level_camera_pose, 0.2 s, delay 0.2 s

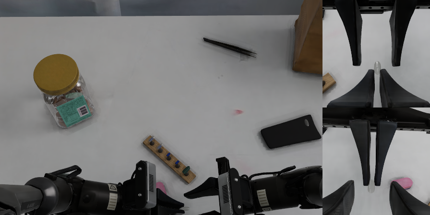R 17 799 225, -89 45 -2, -3 -1 100, 38. L -14 805 224, 83 56 3, 2 1 -100, 6. Camera 881, -5 87 48, 100 5 0
R504700306411545498497499600038 L496701306583556503502501400006

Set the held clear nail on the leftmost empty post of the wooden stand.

R510702310411543517521506598039 L493701310581556514516501401003
